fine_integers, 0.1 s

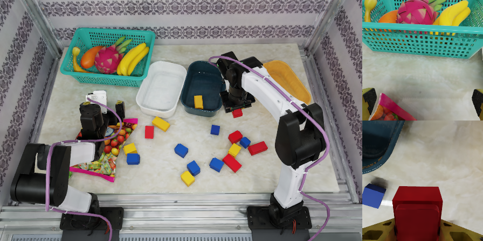R 353 -183 124, 13 -11 -98, 20 -97 14, 31. L 386 290 108, 93 5 -37, 4 -100 -4, 93. Camera -167 2 953, 49 1 -87, 0 -100 -1
35264,-18296,12429,29908,3207,1787,3095,38629,28972,10824,-25541,-152,-17400,9300

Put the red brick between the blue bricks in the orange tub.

42204,-24612,13745,28273,4939,3646,0,38641,28974,10848,-25534,-155,-17410,9300
